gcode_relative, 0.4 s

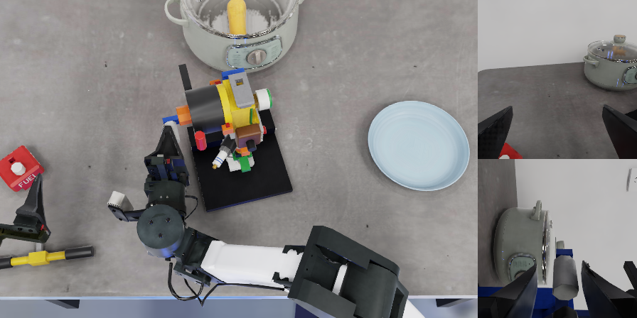R 360 111 171, 100 1 -1, 1 -1 100, 37. L 256 317 263, 97 -17 -18, -17 -98 1, 80. Camera 2 6 878, 41 -1 -91, -2 -100 0

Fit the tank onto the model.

T1 G91 G1 X-14.1 Y0.8 Z0.2 A0.0 B0.0 C0.0 S38.0
T2 G91 G1 X11.6 Y10.0 Z-10.3 A3.4 B4.7 C-1.7 S86.6
